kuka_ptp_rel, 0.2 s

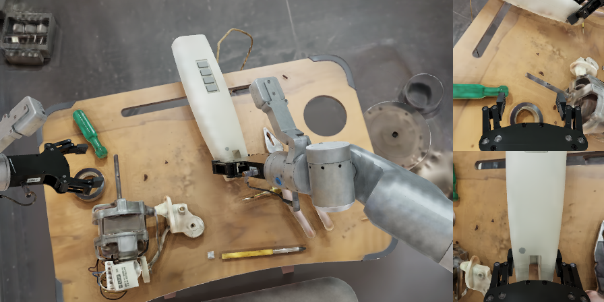R joints 17 25 -54 -86 81 31 -32, 403 -15 48, 39 44 -81, 14 -90 -42, 53. L joints -47 40 84 -37 -53 -10 -67, 439 229 71, 8 -80 -60, -91 -31 28, 69. Camera 145 47 991, 28 -6 -96, -19 -98 0

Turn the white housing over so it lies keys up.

R: PTP_REL {A1 0.00, A2 -0.33, A3 -0.57, A4 1.81, A5 -0.89, A6 -0.87, A7 1.67}
R: GRIP(11.7)
L: PTP_REL {A1 -0.87, A2 1.32, A3 1.95, A4 -1.55, A5 4.73, A6 -4.33, A7 2.37}
L: GRIP(69.4)
